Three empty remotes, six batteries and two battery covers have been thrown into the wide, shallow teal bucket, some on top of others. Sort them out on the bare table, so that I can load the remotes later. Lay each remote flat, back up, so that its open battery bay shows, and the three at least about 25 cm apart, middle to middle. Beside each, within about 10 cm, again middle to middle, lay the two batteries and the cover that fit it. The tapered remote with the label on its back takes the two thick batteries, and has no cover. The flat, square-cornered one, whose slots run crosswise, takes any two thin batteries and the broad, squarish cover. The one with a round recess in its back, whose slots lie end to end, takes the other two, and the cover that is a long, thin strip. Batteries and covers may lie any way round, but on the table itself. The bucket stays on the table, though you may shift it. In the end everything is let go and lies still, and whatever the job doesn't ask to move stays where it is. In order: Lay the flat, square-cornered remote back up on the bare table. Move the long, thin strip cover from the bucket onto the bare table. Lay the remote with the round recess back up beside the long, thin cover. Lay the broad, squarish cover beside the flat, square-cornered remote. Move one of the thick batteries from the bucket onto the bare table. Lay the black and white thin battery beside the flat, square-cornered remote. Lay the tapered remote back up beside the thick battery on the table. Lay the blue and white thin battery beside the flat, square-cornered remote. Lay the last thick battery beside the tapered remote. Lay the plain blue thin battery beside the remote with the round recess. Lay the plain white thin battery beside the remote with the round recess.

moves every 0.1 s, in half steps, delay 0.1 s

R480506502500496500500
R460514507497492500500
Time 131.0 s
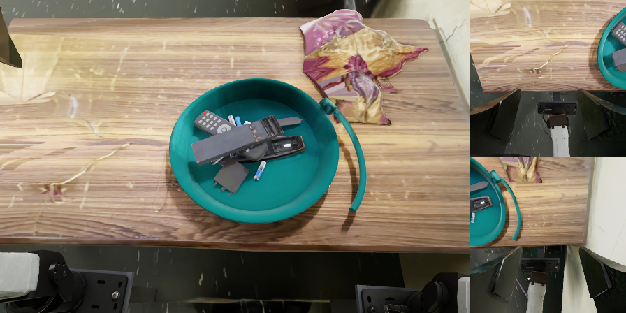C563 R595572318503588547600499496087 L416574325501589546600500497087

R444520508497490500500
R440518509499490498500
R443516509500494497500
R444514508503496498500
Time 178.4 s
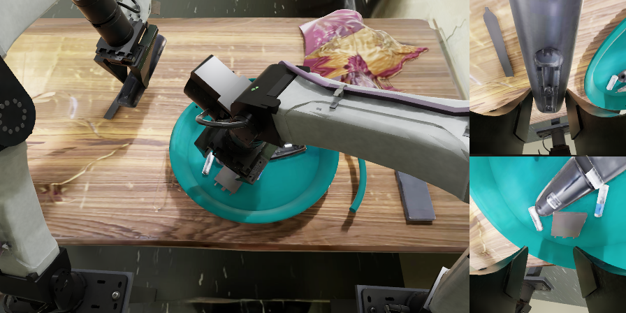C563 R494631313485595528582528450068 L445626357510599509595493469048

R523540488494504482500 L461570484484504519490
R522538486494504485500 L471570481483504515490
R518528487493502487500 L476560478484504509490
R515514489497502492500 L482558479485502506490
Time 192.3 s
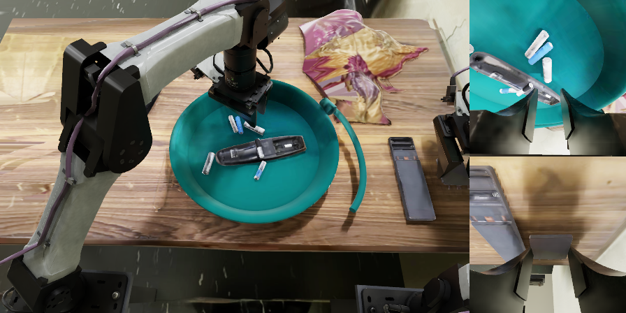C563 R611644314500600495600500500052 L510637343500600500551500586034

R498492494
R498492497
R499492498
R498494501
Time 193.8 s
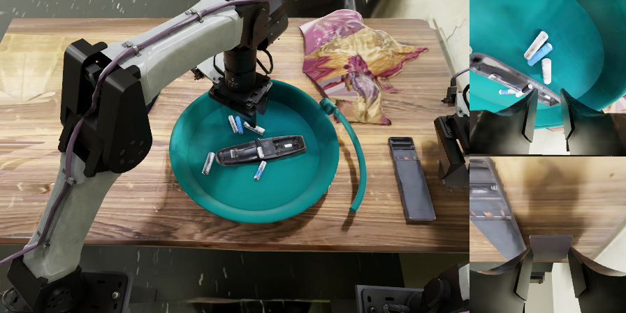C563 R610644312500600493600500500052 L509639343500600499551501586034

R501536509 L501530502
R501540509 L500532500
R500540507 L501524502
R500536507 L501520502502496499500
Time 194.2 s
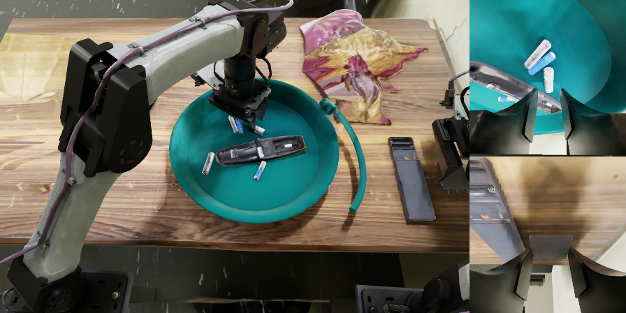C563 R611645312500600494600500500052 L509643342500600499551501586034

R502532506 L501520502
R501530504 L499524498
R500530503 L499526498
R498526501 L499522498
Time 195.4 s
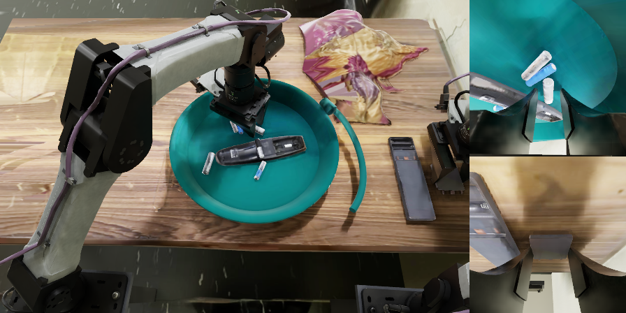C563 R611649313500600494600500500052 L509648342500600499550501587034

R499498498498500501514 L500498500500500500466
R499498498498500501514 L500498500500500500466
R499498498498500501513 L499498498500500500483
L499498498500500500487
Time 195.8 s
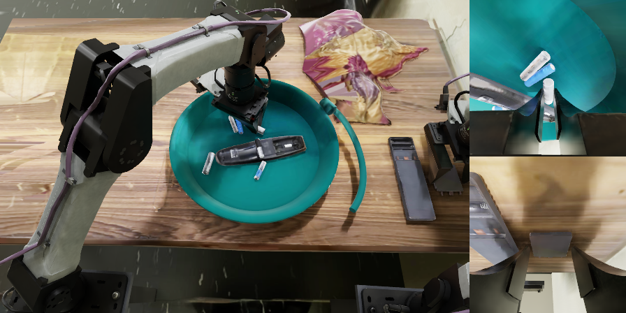C563 R611650313500600494600500500065 L509648343500600500550500587014

L499498498500500500487
L499498498500500500487
hold
hold
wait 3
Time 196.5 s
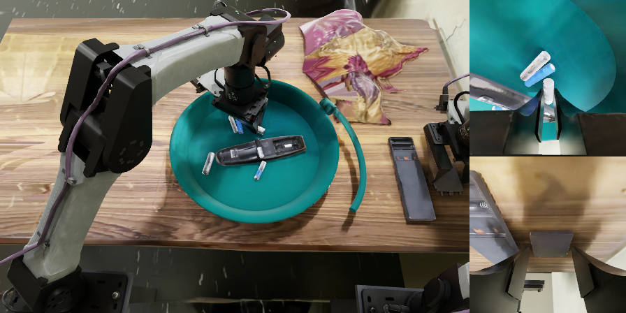C563 R611650313500600493600500500065 L509648343500600500550500587014

R501498504
hold
hold
hold
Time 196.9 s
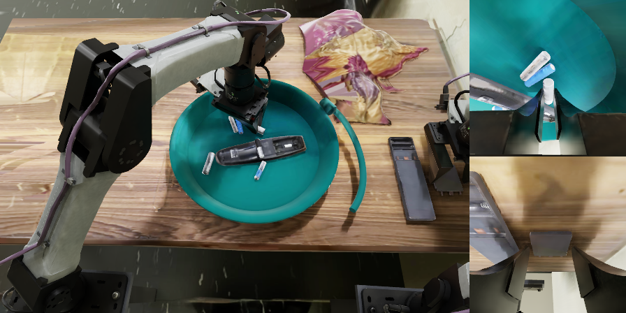C563 R611649313500600493600500500065 L509648343500600500550500587014

hold
R500480500 L499476498
R500458500 L499456498
R500438500 L498432497
R499424498 L500412500
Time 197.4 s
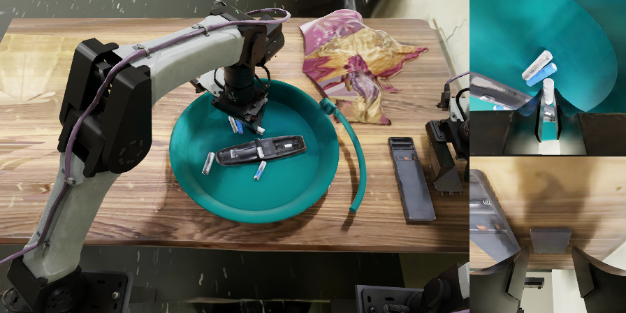C563 R611646314499600492600501500065 L509646342499600498550502587014

R496416495 L497402502
R494408495 L490402497
R476414495504490499500 L468418486
R462424495504482499500 L447430482
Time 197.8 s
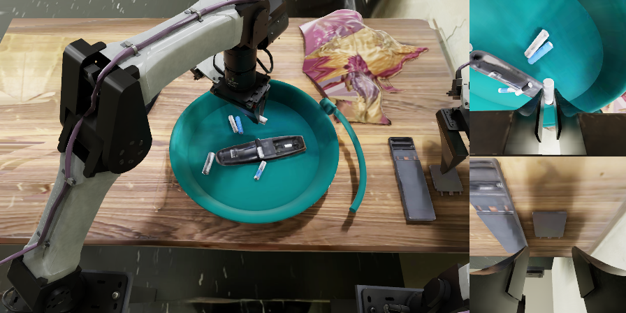C563 R611636314500600492600500501065 L509636342500600499550501587014

R443442497503472500500 L431442481
R434456501503466500500 L425452485
R434468504504464502500 L425464495505502496490
R433472507506464501500 L432474505510504493490
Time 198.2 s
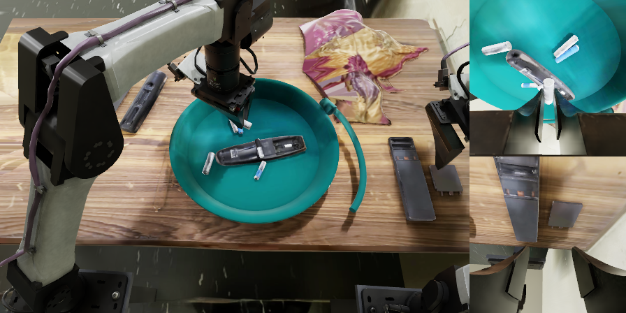C563 R601631315500600491599501516065 L498631335496600494548507587014

R433476507507462503500 L439478507511506492490
R430480506507462503500 L441478508513506491490
R431482503507462503500 L443476509513506491490
R431484503507462503500 L441476511513506491490
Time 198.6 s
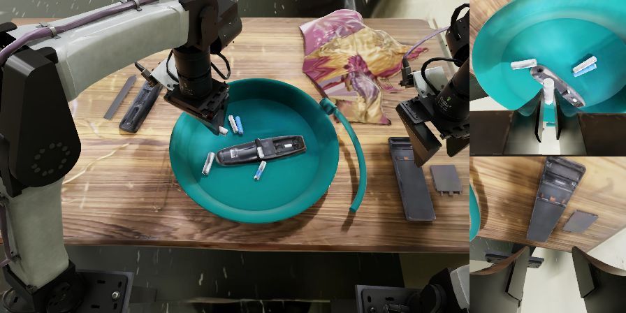C563 R590630317502600491593502536065 L486632332496600494548508587014

R432484502506462505500 L440478509513508491490
R432484502506462505500 L437480509513508491490
R431484503506462505500 L439482507511508492490
R429484504505462506500 L439480507511508492490
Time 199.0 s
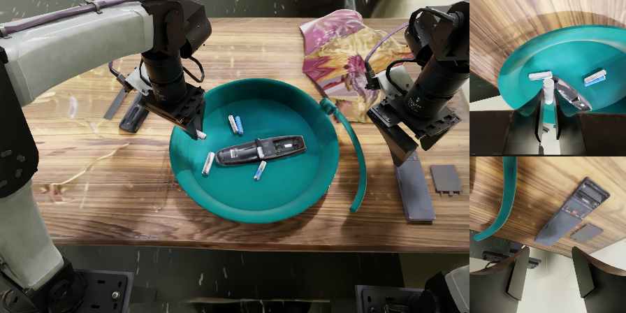C563 R581630318503600492586502552065 L477632329497600494548507587014

R429484507505462506500 L439482507511508492490
R429484512505464506500 L438482503513508493490
R428490510504462505500 L438482503513508493490
R429496507502462506500 L438482503513508493490
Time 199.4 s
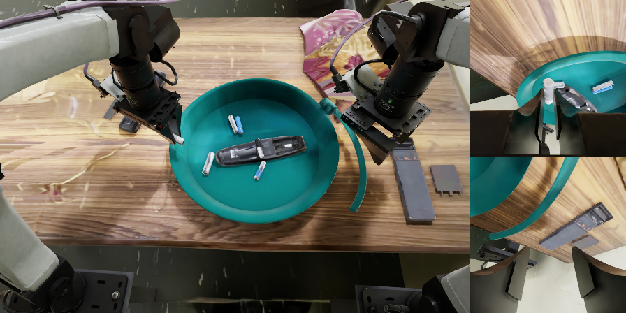C563 R568628320503600495572501569065 L465632326498600494549506587014

R430500506499462506500 L436484504511508495490
R431500508496462505500 L434486504511508495490
R430498509499462506500 L432486502511508495490
R429498507499462506500 L434486501511510495490
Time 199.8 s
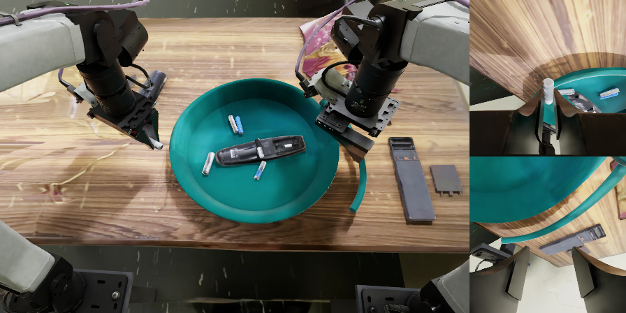C563 R557628321503600495557502582065 L454632323499600495548505587014

R429498504498462504500 L434486501512510496490
R429498507496460505500 L434486501510510497490
R430500506496460505500 L433488499510510497490
R431500503496460505500 L431488501510510497490
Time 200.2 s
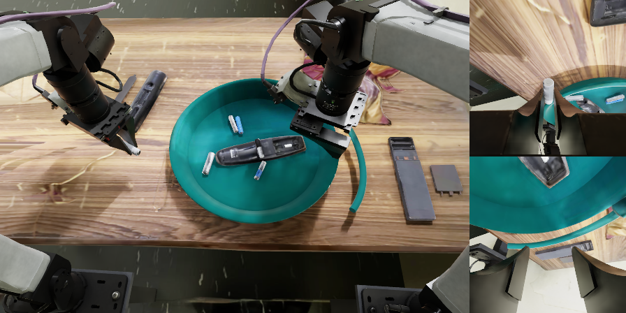C563 R547628323503600496542503591065 L444632320499600495549505587014

R430500502496460505500 L430488499510510497490
R428498503496460505500 L430488499510510497490
R431500503495460504500 L429488497510512497490
R432500502495460504500 L429488497510512500490
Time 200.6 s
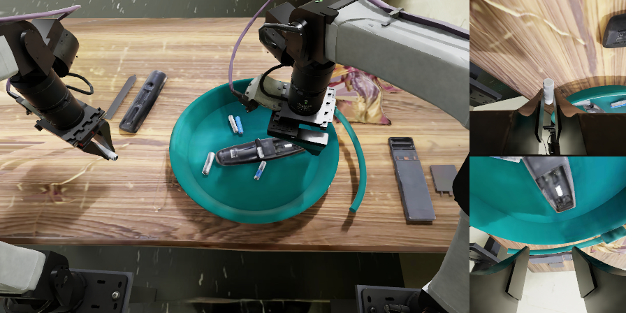C563 R534628325503600496521503598065 L432632317500600495548504587014

R432500502495460504500 L429490497510512500490
R431500501495460504500 L428490496510512500490
R431500501495458504500 L428498496510512500490
R432500498495458504500 L428504496510512500490
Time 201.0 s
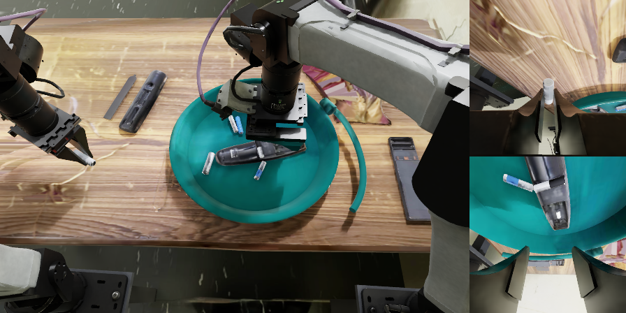C563 R525628327502600497504503600065 L423632315501600495549504587014

R455502496494470502500 L451502504510512500490
R461508494496474501500 L461512508511510502490
R466512495496476501500 L469520512511510502490
R462516498496476501500 L468526511508508501490
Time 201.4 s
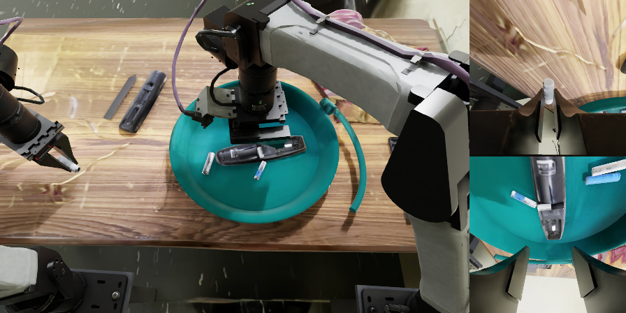C563 R516628327502600496487504599065 L416635312501600496551503586014

R469512495496480501500 L472516516510506503490
R479516495496486501500 L477518519508506501490
R488518494496490501500 L484522519508506501490
R489520495497492502500 L486524515506504501490
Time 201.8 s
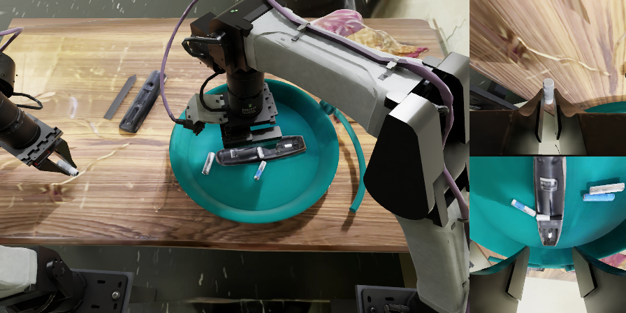C563 R513630327503600496480505598065 L414638312501600498552502586014

R486524495497494502500 L486522515506504501490
R486526495498494504500 L486520518
R485532496498494504500 L485520516
R485536496498494504500 L486522515
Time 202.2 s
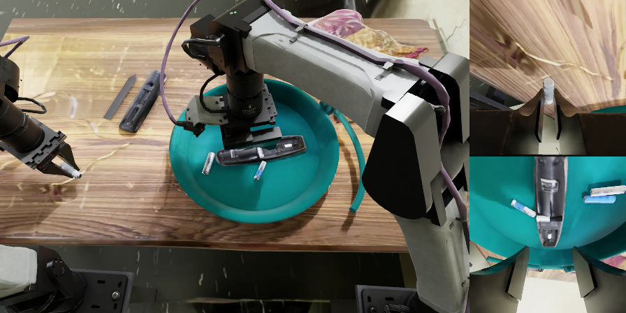C563 R513631327504600495479505598065 L414641312501600498552501585014

R483530497498494504500 L486516515
R485526496498494504500 L486510515
R485522496498496504500 L486504515
R485520496 L486504515
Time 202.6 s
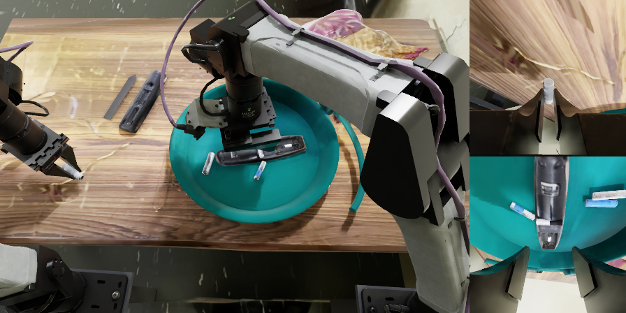C563 R513632327504600495478505597065 L414643312500600499552501585014

R486520495 L487504512
R486518495 L487504512
R489516495 L489502513
R493510497 L494498512
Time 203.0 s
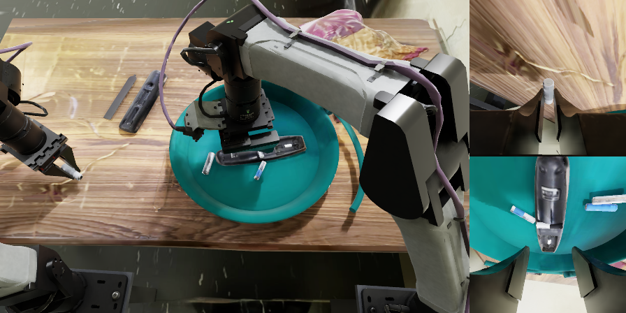C563 R512634327503600495477506597065 L413644312501600499553501585014

R496506501 L495496511
L497494510
L497494510
L499494508
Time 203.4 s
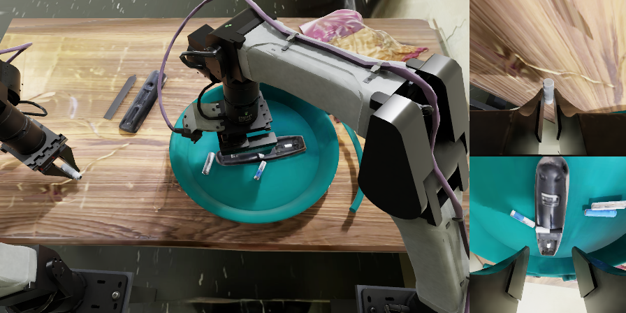C563 R511635327502600495477506597065 L412644313500600499554501584014

L499496506
hold
hold
hold
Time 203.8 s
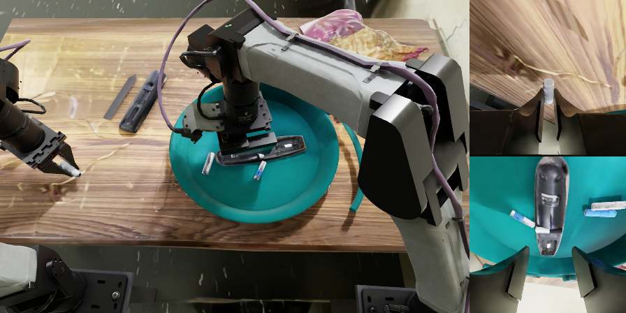C563 R511635327502600495477506597065 L412643314500600500554500584014

R502518496 L502514499
R501536494502498499500 L502528499
R501550494 L502540499
R494548499507498503500 L503546493
R490528507508500504500 L505536489
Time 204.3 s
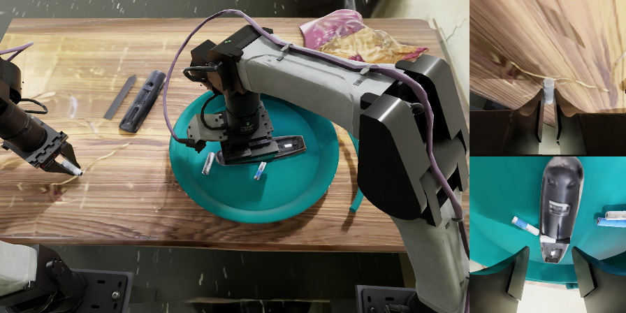C563 R513642325504600492476509597065 L411646315500600501554499584014

R489510513509500506500 L505524489
R489494515509500506500 L505514489
R493492510507500503500 L505512486
R497492507 L505512484
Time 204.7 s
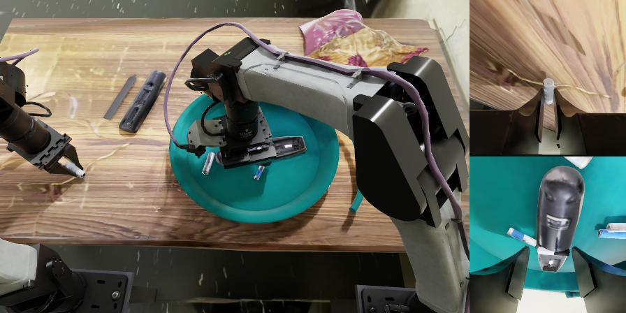C563 R512645325503600494476507597065 L411648316499600502554499584014

R499492506 L507512483
R499492506 L505510484
R501492504 L504504492
R500492503
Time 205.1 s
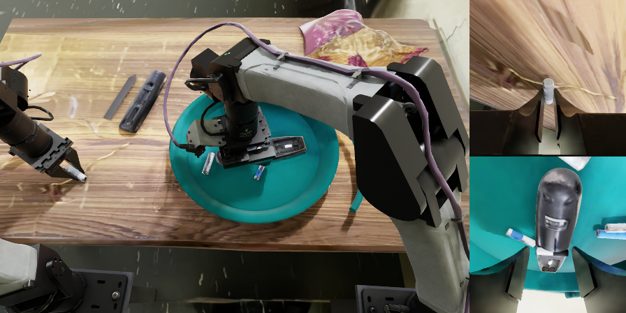C563 R511645325502600494475506597065 L412650314500600500554500584014

R500492503
R500492503
R502492503
R502492503503502500460 L500500500500498500514
R501492502501502502460 L500500500500498500514
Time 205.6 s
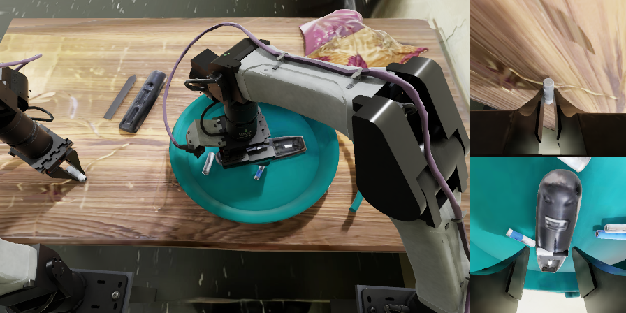C563 R511645325502600495475506597057 L412650314500600500554500584014

R501492502501502502460 L500500500500500500512
R501492502501500502460
R501492502501500502460
R501492502501500502460
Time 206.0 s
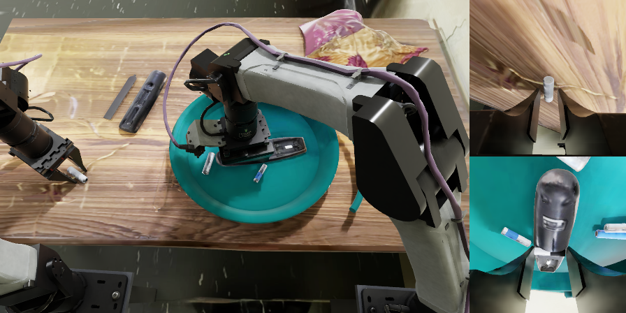C563 R511645325502600495475506597046 L412650314500600500554500584027

R501494502
R500472503 L500480500
R498452501 L502460499
R498432501 L502438499
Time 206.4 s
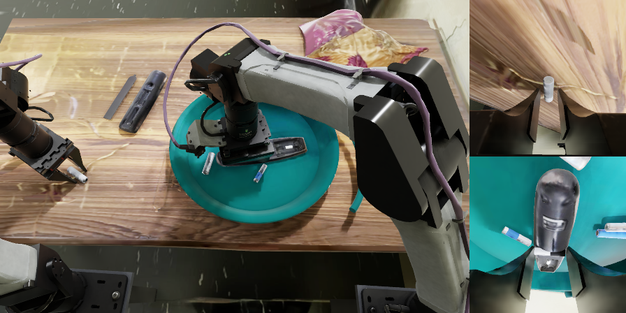C563 R511644325502600495475505597046 L412649313500600499554500584027

R498416501 L500418503
R503410500 L500408503
R506412495 L502408496
R510438490495500496490 L503424488
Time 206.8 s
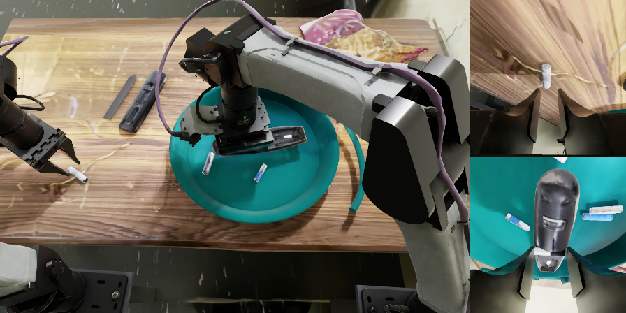C563 R509633327499600498475502597046 L411640315500600502554499584027

R513464488494500495490 L505438486
R515482487494500495490 L505450486
R510488490495500496490 L505454489
R505488494 L503454493
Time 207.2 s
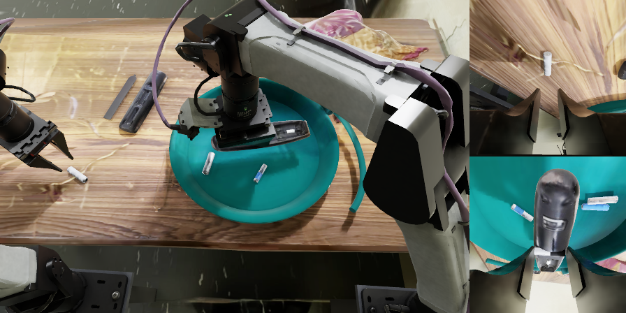C563 R510630326501600497475504597046 L412635314500600499554501584027

R504488495 L502454496
R502490496 L502456496
R500492497 L502462496
L502468496
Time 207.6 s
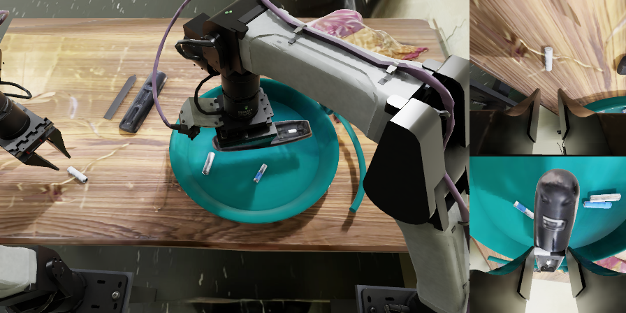C563 R511628326502600496475505597046 L412632314500600499554501584027

L500472497
L502472499
L500472500
L500472500
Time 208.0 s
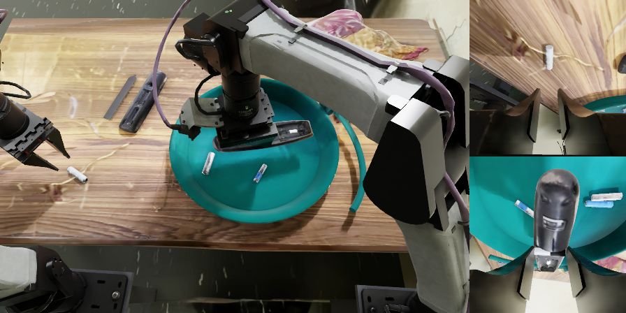C563 R511628325502600495475505597046 L412631313501600498554501584027

L500476500
L502486499
L502496496
hold
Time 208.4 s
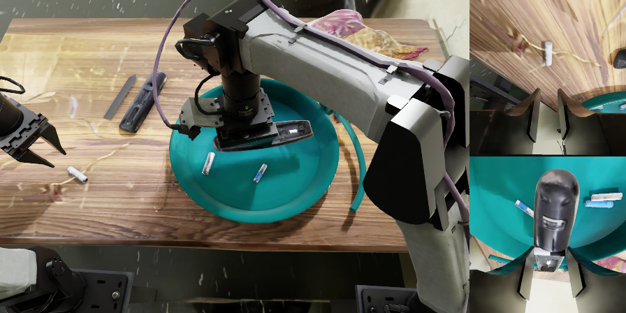C563 R511628325502600495475505597046 L412628313500600500554500584027

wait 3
R498516501
R498534501
R498552501
R498568501
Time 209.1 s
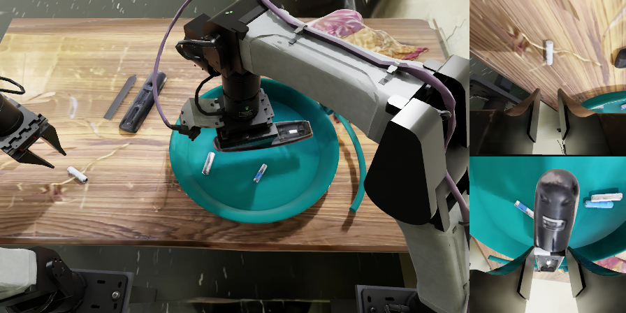C563 R511629325502600495475505597046 L412628313500600500554500584027

R495556504
R495552506
R493550507
R495552504
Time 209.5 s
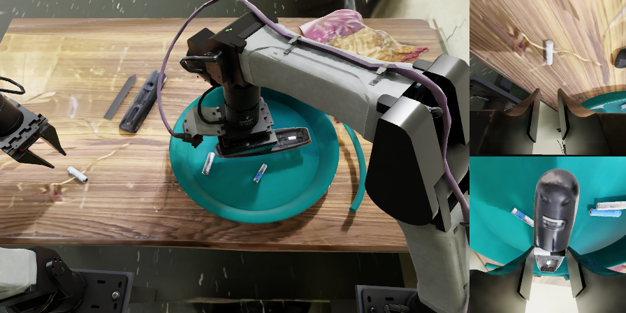C563 R511635325502600495475505597046 L412628313500600500554500584027

R497550502
R497548502
R498548501
R500546500
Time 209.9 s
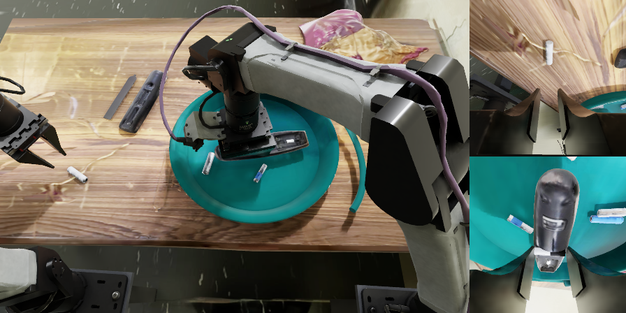C563 R511639325501600496475504597046 L412628313500600500554500584027

R500542500
R502538499
R502534499
R503534498
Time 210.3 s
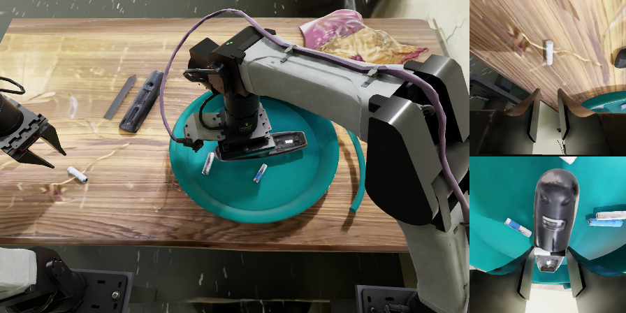C563 R511640326500600497475503597046 L412628313500600500554500584027

R502534496
R504532495
R503526498496500495514
R503522498496500495511
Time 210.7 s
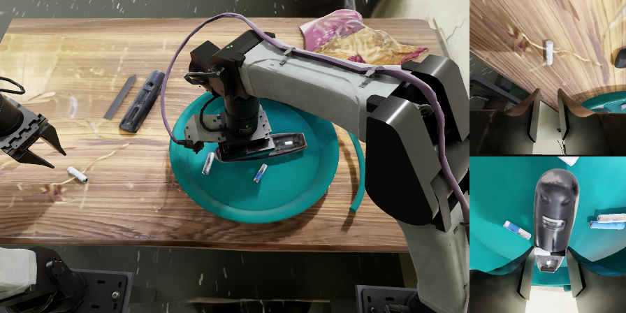C563 R511642326500600497475503597046 L412628313500600500554500584027

R503518498498500497510
R502514499
R502508499
R502506496
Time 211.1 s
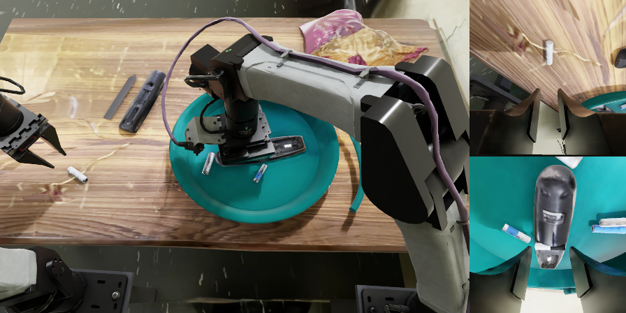C563 R511643326501600496475504597057 L412628313500600500554500584027

R503498498
R504490499
R504490499
R503490498
R503490498
R503490498
R503490498
R503490498
R503490498
R503490498
R503490498
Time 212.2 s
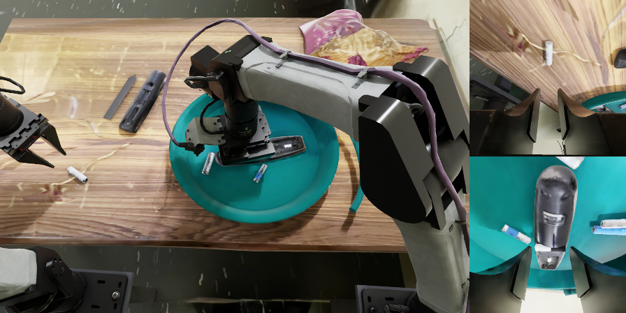C563 R511643325501600496475504597057 L412628314500600500554500584027

R502490499
R500490500
R497492502
R497492502
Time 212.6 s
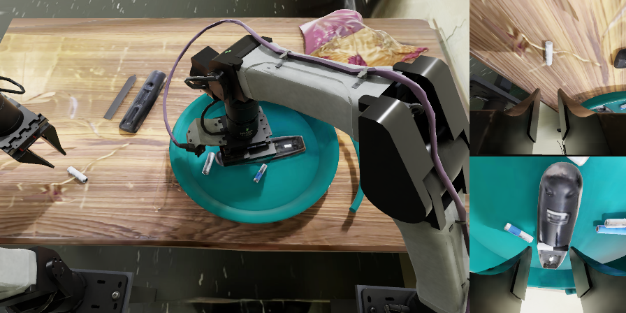C563 R512643325502600495475506597057 L412628314500600500554500584027

R496492505
R497494502
R497494502
R498496501
